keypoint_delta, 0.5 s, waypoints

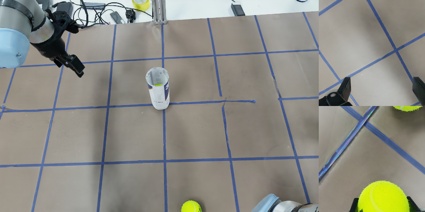R 596 748 214, 0 100 -1, -75 -1 -66, 66. L -335 566 393, 1 100 0, 88 0 -48, 87. Camera 799, -6 91 41, 100 6 0

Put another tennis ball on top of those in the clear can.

R398449626471500474531501527 L500500500504500497496500502
